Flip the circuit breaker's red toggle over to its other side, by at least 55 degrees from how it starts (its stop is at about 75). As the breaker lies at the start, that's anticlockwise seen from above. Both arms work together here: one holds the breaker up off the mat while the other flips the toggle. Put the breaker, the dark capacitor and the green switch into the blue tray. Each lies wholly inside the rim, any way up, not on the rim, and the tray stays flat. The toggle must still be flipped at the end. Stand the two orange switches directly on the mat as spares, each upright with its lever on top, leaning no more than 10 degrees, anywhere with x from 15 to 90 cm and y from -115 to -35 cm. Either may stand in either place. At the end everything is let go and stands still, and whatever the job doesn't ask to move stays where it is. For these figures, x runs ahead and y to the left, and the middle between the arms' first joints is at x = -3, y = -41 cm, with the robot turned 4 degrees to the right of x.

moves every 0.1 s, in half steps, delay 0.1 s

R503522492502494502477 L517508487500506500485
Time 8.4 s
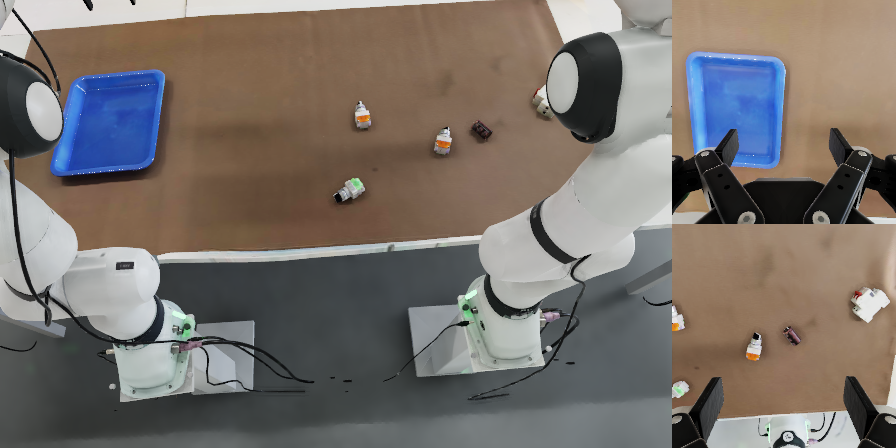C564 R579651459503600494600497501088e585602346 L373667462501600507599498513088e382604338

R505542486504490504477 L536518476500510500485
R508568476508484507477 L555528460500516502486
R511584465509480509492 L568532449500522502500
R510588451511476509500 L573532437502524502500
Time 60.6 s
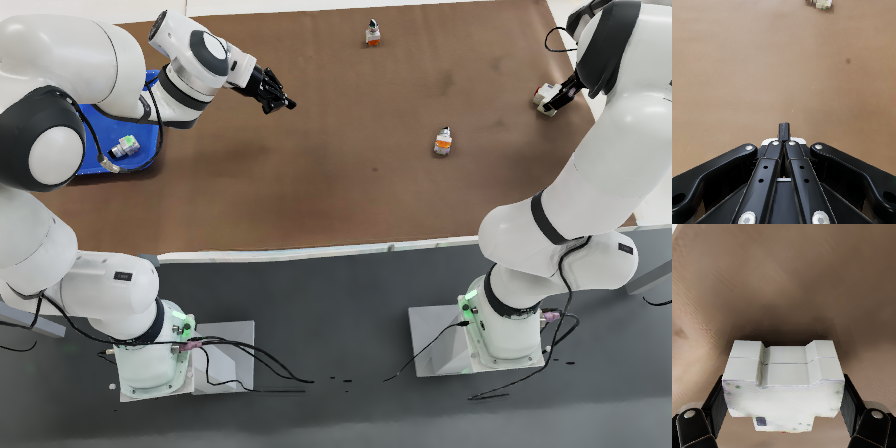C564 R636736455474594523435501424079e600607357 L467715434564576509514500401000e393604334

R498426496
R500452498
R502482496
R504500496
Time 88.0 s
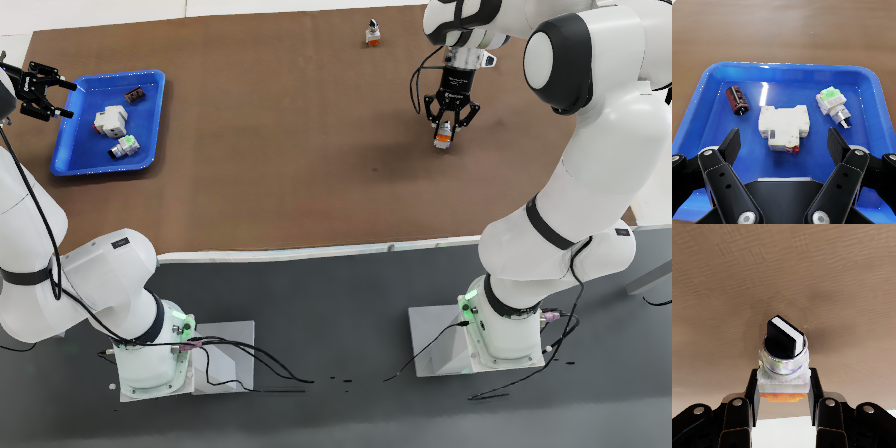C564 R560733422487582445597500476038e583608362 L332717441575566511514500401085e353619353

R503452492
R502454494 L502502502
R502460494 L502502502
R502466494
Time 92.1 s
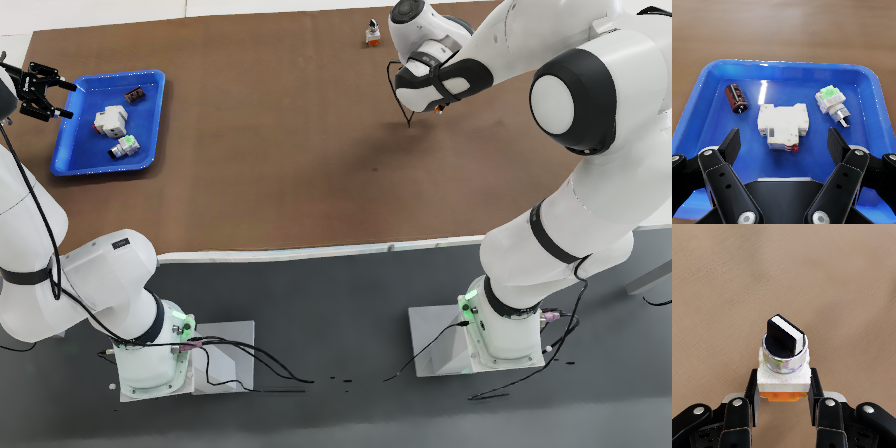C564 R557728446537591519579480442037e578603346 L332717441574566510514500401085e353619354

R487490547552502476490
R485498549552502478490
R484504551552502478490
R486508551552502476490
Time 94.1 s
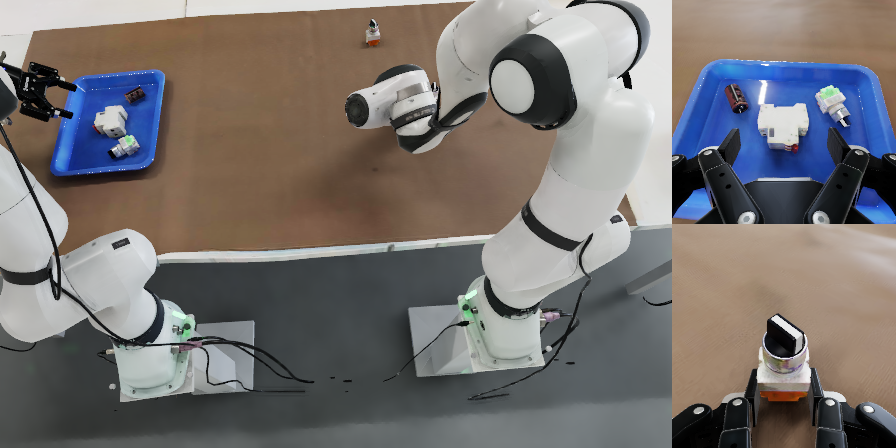C564 R556738457558559556570499428037e570611362 L332717441574566510514500401085e353619354

R488490527508492495490
R488490527508492495490
R488494521506494494490
R491496513
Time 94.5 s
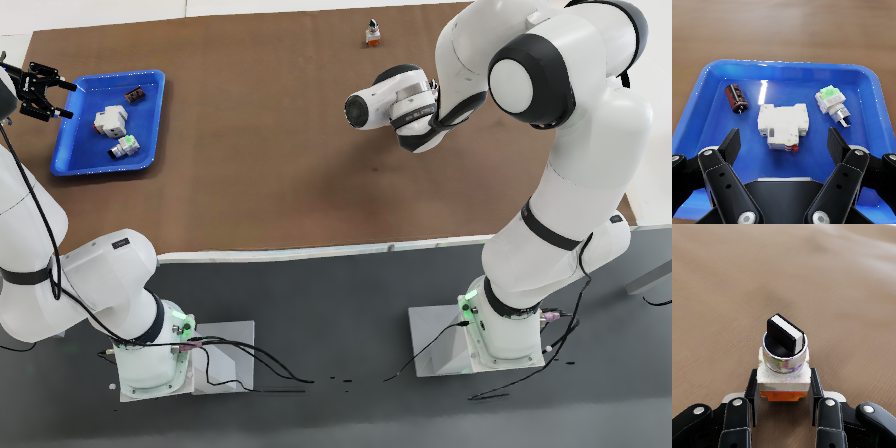C564 R555737459558556559572500430037e569611363 L332717441574566510514500401085e353619354

R495498508
R500498504
hold
R504498500
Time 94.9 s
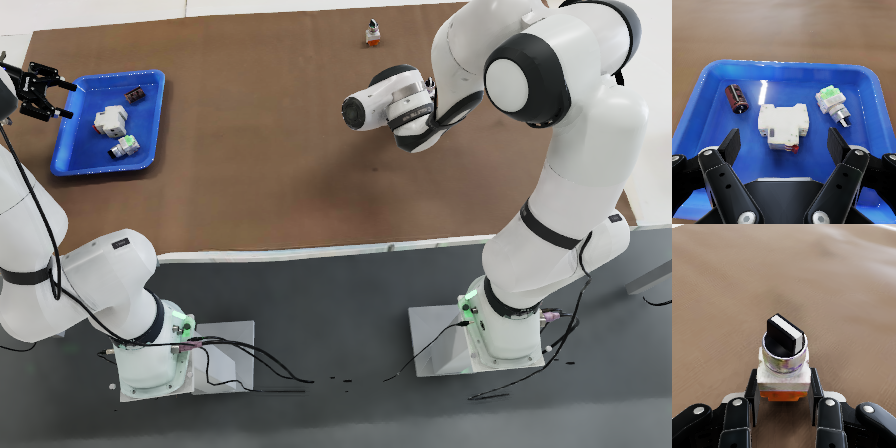C564 R554737461558555560572500431037e569612364 L332717441574566510514500401085e353619354

hold
hold
hold
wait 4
R500498498500500502540
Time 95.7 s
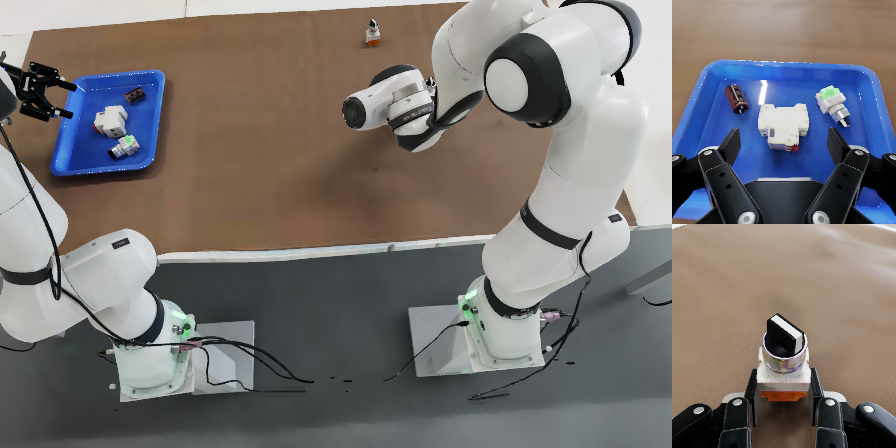C564 R554737461558555560572500431037e569612364 L332717441574566510514500401085e353619354

R500498498500500502540
R500498498500500502540
R500498498500500500533
R500498498500500502520
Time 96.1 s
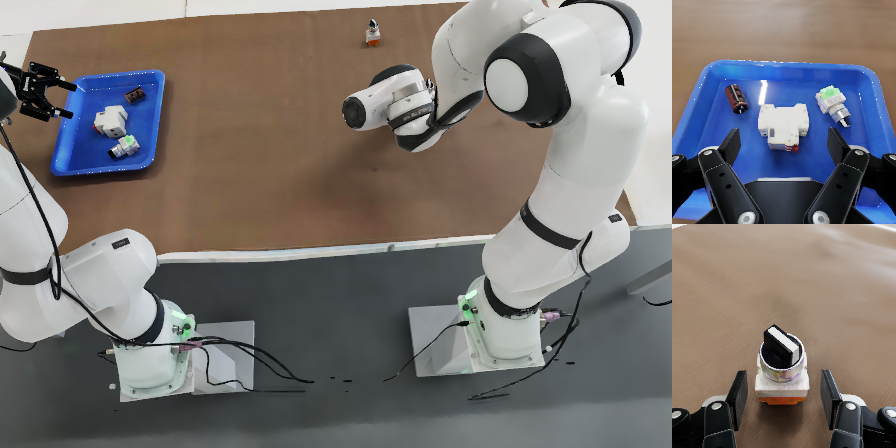C564 R554737461558555560572500431074e569612364 L332717441574566510514500401085e353619354

R500498498500500500508
hold
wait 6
R495484492
R491468487
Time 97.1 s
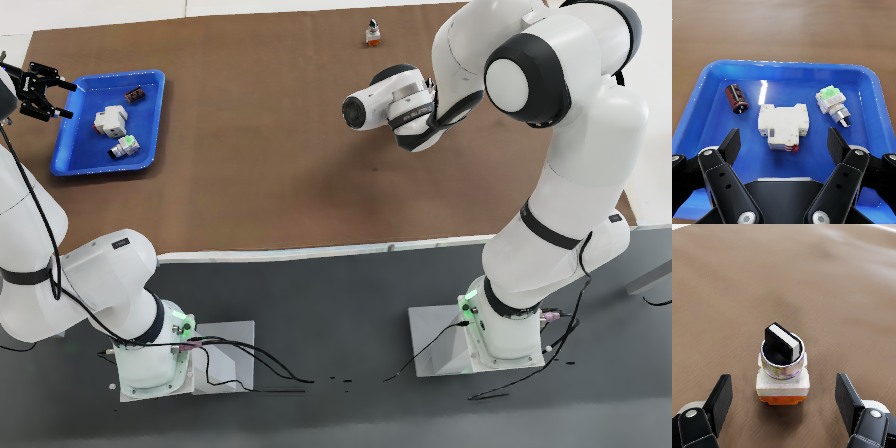C564 R554737461558554561572500431078e569611363 L332717441574566510514500401085e353619354

R485448479
R484434471
R486426465
R489420461494502498500
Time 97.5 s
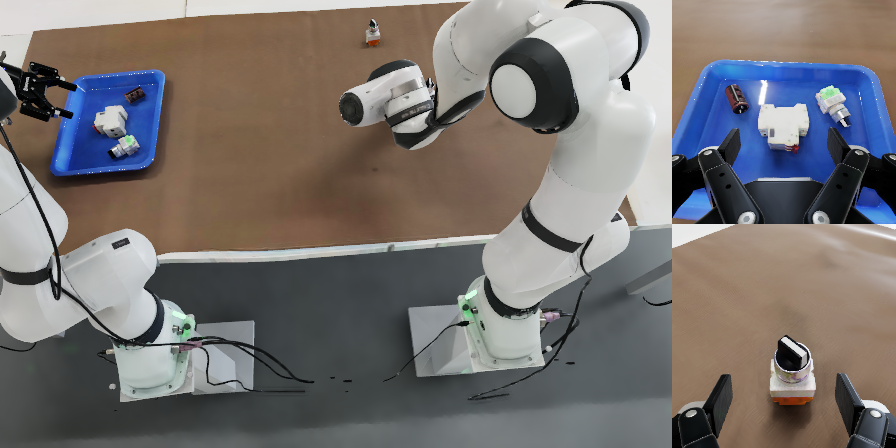C564 R550728460556554562573503431078e570608357 L332717441574566510514500401085e353619354

R496418466492502495510
R500418470492502495510
R506442474492502495510
R510468479494504496500
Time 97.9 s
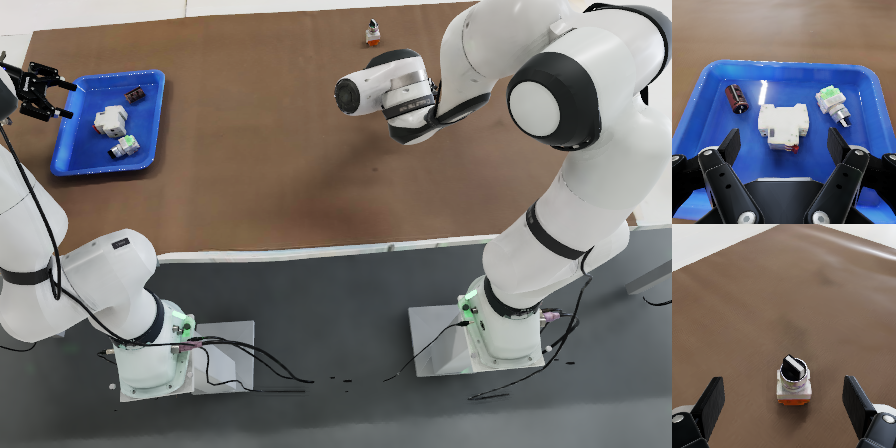C564 R548717458556554563573504432088e572605350 L332717441574566510514500401085e353619354

R509492481492504495500
R509506481492504495500
R507508484492504495500
R507506484492504495500
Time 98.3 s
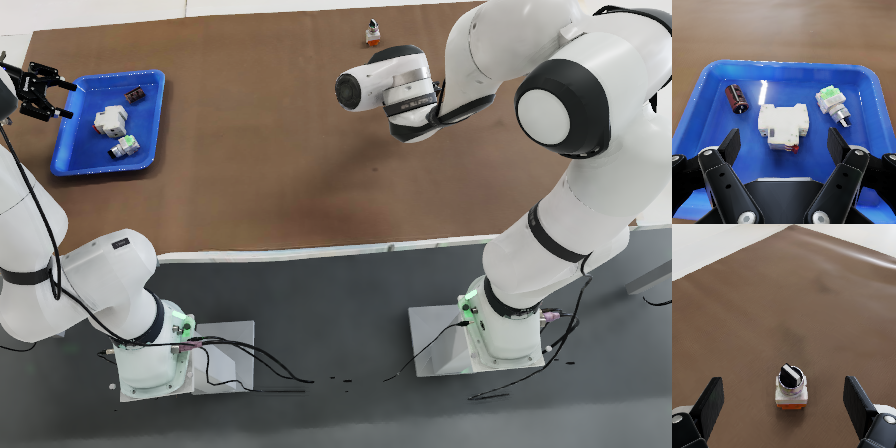C564 R549715457556554562573504431088e573604347 L332717441574566510514500401085e353619354

R505504488494502496500
R502502494
hold
hold
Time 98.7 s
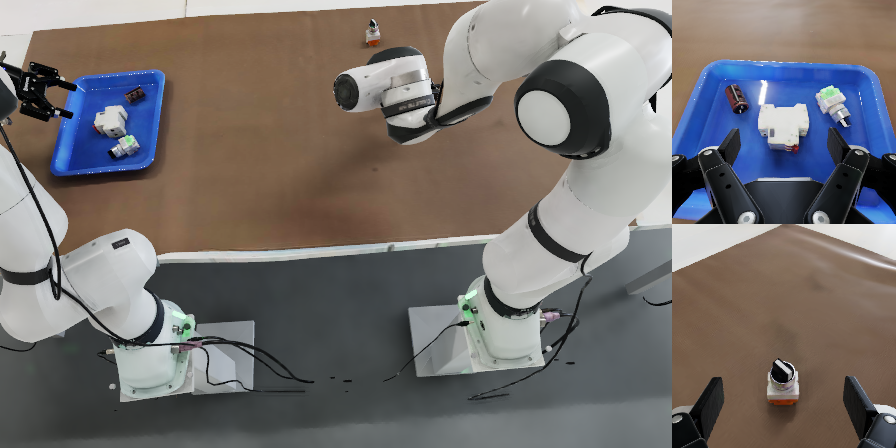C564 R549716455558555561572500431088e573604347 L332717441574566510514500401085e353619354

hold
hold
hold
hold
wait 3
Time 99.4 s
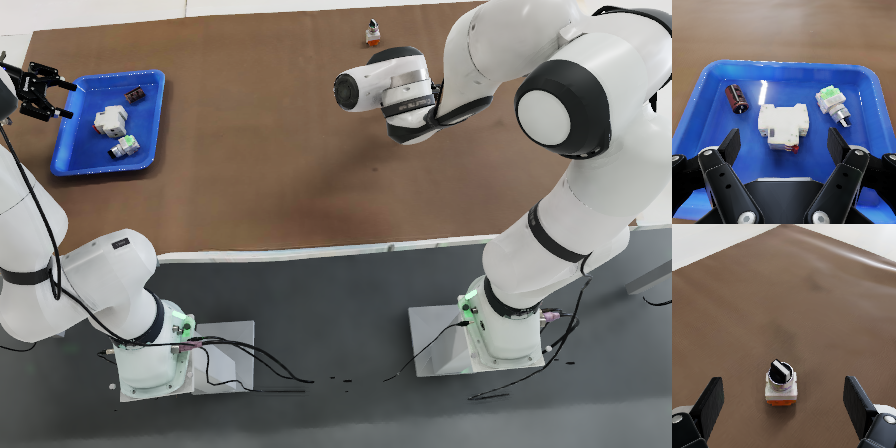C564 R550716455558555560572500430088e573604347 L332717441574566510514500401085e353619354

hold
hold
hold
hold
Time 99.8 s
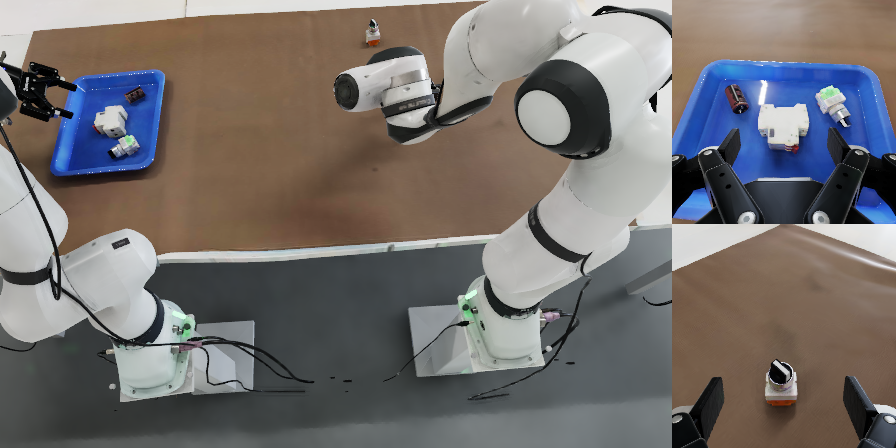C564 R550716455558555560572500431088e573604347 L332717441574566510514500401085e353619354

hold
hold
hold
hold
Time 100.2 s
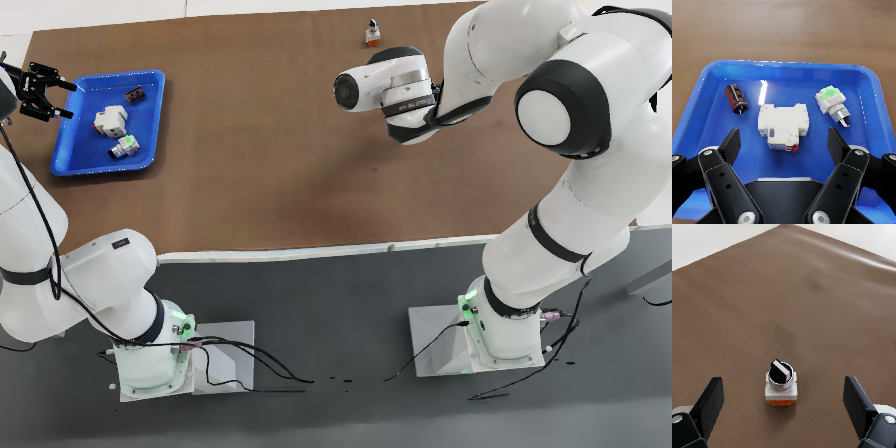C564 R550716455558555560572500431088e573604347 L332717441574566510514500401085e353619354

done
